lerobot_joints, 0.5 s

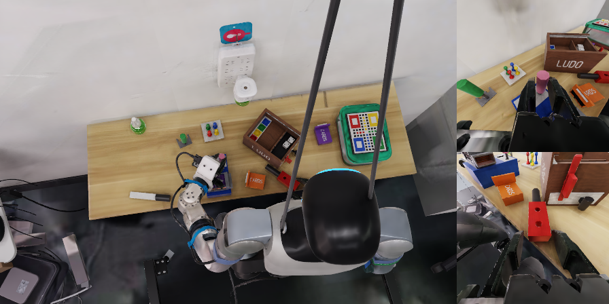R joints 11 -9 21 30 -12 -23 25, 158 -25 9, 52 71 -49, 80 -60 -1, 43. L joints 10 19 15 23 -8 -21 -51, 227 197 85, 78 -50 -36, -54 -84 0, 17. Camera -71 178 1220, 27 0 -96, 0 -100 0
{"right_j1.pos": 11.4, "right_j2.pos": -8.5, "right_j3.pos": 20.9, "right_j4.pos": 29.5, "right_j5.pos": -12.2, "right_j6.pos": -22.6, "right_j7.pos": 25.4, "right_grip.pos": 54, "left_j1.pos": 9.7, "left_j2.pos": 18.8, "left_j3.pos": 15.0, "left_j4.pos": 23.4, "left_j5.pos": -7.9, "left_j6.pos": -20.7, "left_j7.pos": -51.1, "left_grip.pos": 21}

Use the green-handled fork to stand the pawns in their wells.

{"right_j1.pos": 11.4, "right_j2.pos": -8.5, "right_j3.pos": 20.9, "right_j4.pos": 29.5, "right_j5.pos": -12.2, "right_j6.pos": -22.7, "right_j7.pos": 25.4, "right_grip.pos": 55, "left_j1.pos": 9.8, "left_j2.pos": 19.1, "left_j3.pos": 14.8, "left_j4.pos": 22.7, "left_j5.pos": -7.6, "left_j6.pos": -20.4, "left_j7.pos": -51.1, "left_grip.pos": 42}
